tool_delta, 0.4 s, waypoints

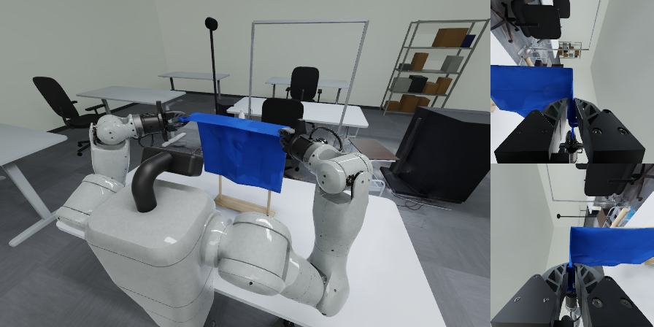R 109 262 593, -43 2 90, -1 100 -3, 9. L -224 263 744, 86 2 50, 1 -100 3, 9. Camera 773, 0 53 85, 100 0 0

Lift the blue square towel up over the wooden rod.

R526533522489500513491 L521467528514500491491
